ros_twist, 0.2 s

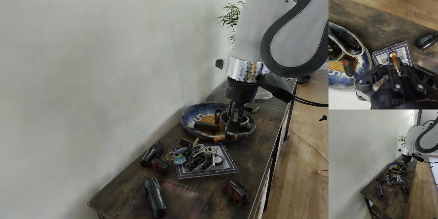R 534 -75 101, 15 4 -99, -27 96 -1, 15. Camera 379 434 431, 53 -73 -42, -83 -56 -7

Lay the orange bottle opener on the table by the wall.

twist: {linear: {x: -0.001, y: -0.001, z: -0.002}, angular: {x: 0.01, y: 0.01, z: 0.01}}
gripper: {position: 0.000}
